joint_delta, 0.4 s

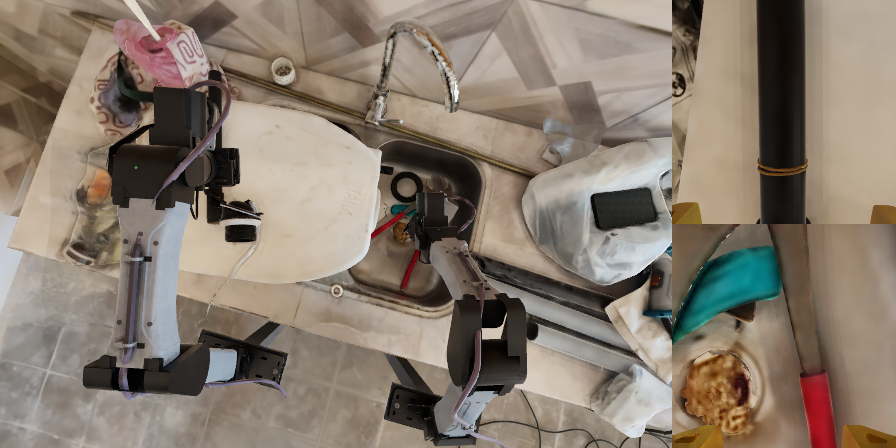R joints 17 131 75 -23 11 33, 419 -133 -76, 24 -11 -96, -30 -95 4, 40. L joints 12 103 108 -77 -10 -2, 380 339 238, 26 24 -93, 29 -94 -16, 58. Camera 258 67 858, 12 3 -99, 26 -97 0

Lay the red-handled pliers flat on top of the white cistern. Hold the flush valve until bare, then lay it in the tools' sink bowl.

R505507521506513503499 L501502503499500500499
